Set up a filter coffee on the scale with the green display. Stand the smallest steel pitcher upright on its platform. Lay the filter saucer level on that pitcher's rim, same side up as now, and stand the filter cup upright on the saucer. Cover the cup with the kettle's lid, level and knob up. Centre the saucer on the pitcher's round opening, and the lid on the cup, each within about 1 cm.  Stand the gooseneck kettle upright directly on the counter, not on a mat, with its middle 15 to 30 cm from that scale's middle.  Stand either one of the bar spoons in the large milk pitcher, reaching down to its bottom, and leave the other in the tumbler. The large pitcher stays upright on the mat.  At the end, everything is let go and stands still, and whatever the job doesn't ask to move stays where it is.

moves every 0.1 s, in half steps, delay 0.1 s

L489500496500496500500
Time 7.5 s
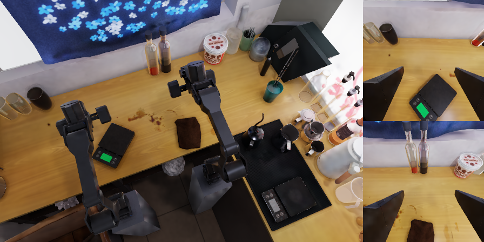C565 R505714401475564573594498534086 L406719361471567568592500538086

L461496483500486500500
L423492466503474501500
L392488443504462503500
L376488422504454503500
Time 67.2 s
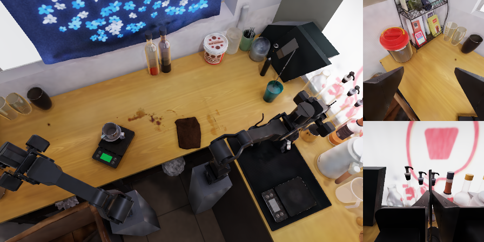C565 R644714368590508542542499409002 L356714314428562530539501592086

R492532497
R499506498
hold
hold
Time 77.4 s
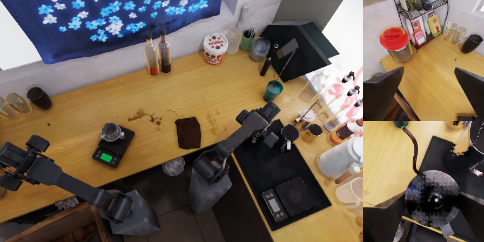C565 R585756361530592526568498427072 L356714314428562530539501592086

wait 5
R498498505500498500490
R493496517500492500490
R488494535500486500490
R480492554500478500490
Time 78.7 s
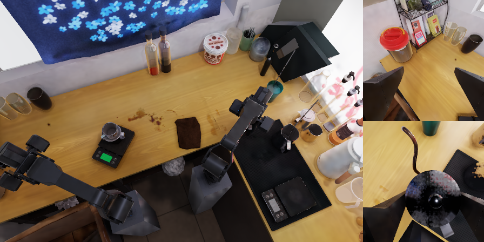C565 R577753378523592532584498445072 L356714314428562530539501592086

R402490610500452500490
R382494609500450500490
R362496605500446500490
R341500595500444500490
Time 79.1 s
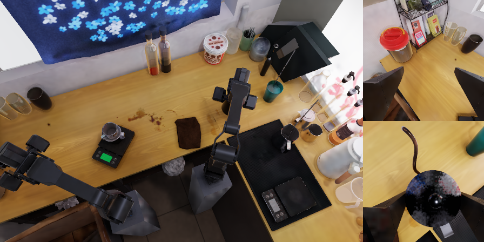C565 R557752399511592538597498476072 L356714314428562530539501592086

R324504581500444500490
R308510562500444500490
R298512542500444500490
R294516520500446500490
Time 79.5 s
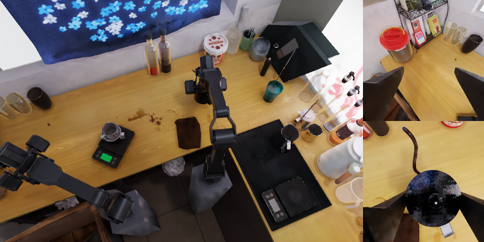C565 R522753415496592539599498515072 L356714314428562530539501592086

R294518498500448500490
R301520479500450500490
R315520463500452500490
R333522450499458498490
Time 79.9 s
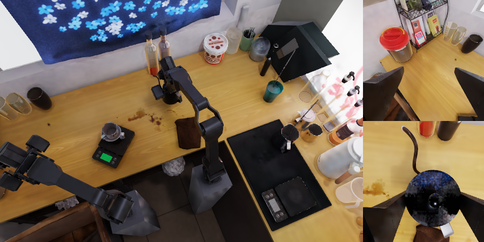C565 R481757414482592535587498549072 L356714314428562530539501592086

R353518445500464500490
R375516443500468500490
R402514450500474500490
R430512461500482500490
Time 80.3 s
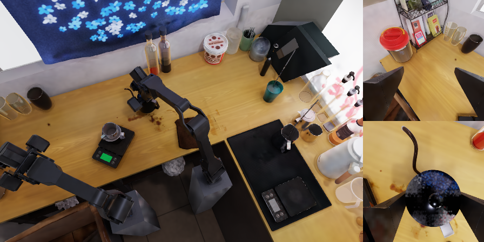C565 R453762403474592529572498569072 L356714314428562530539501592086

R460506477500490500490
R487504491
hold
hold
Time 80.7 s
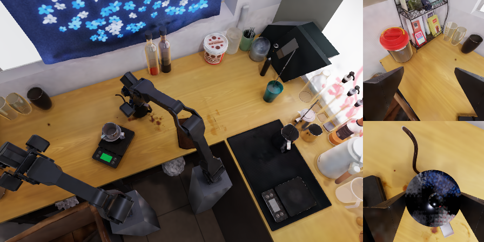C565 R446763399473592527567498574071 L356714314428562530539501592086

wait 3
R500504500
R500506500
R500510500
R500508500
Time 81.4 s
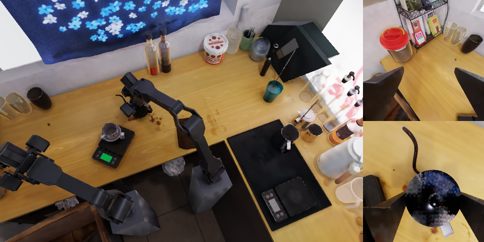C565 R446764399473592527567498574071 L356714314428562530539501592086

R500506500
R498506501
R498508501
R500510500
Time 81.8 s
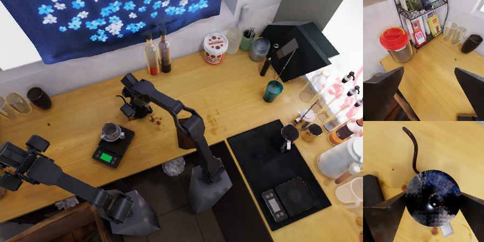C565 R446765399473592527567498574071 L356714314428562530539501592086

R501512502
R500508500
R500506500
R500510500
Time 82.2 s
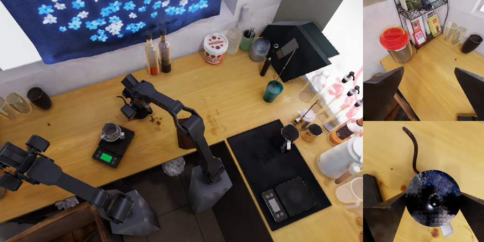C565 R446767399473592527567498574071 L356714314428562530539501592086

R500510500
R498508501
R500508500
R500500500
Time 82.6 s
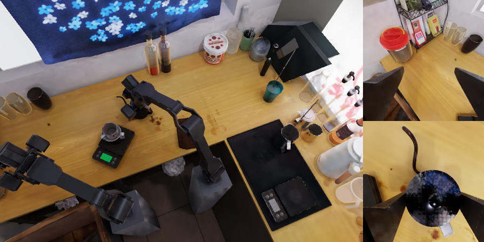C565 R446768399472592528567498574071 L356714314428562530539501592086

hold
hold
hold
hold
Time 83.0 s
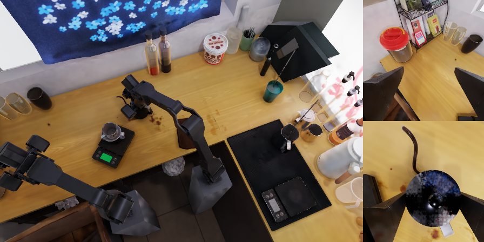C565 R446768399472592528567498574071 L356714314428562530539501592086

R498502501501500502516
R500500500501500502516
R502504499500500500515
hold
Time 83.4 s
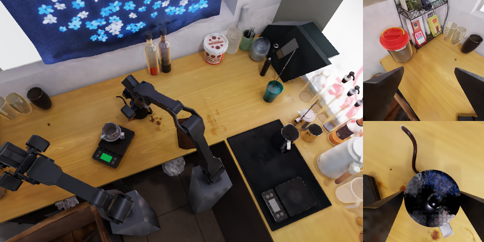C565 R446768399472592528567498574087 L356714314428562530539501592086

hold
hold
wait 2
R503458501504500503500
R506418499505500506500
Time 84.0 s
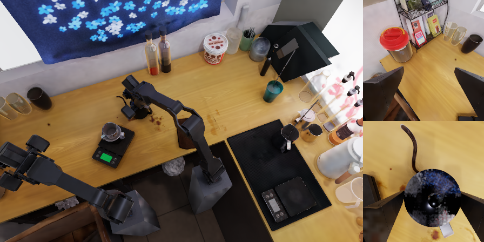C565 R446768399472592528567498574085 L356714314428562530539501592086

R502434499504500505500
R500478500
R500504500
hold
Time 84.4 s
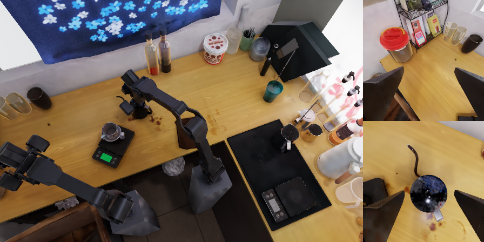C565 R447758399470590530568498574085 L356714314428562530539501592086

hold
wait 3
R500500500500500500495
R500502500500500500495
R499498498501500502490
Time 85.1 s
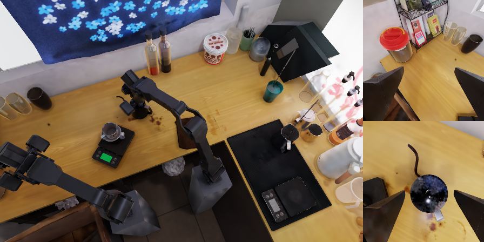C565 R447758399470590530568498574079 L356714314428562530539501592086

R502500499500502500490
R501500502500500500490
R500498500500500500490
R500502500500500500490
